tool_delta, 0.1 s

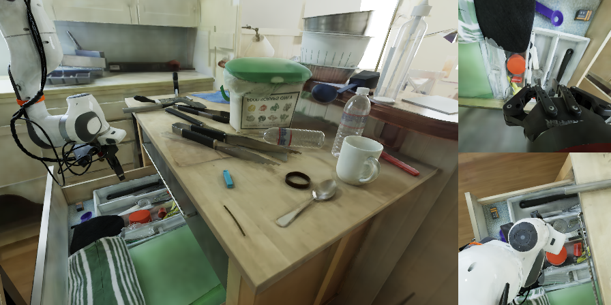R -421 539 764, 16 98 12, -63 1 77, 34. Camera 312, 2 48 88, 100 -4 0

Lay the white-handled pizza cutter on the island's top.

R504499541497499501501
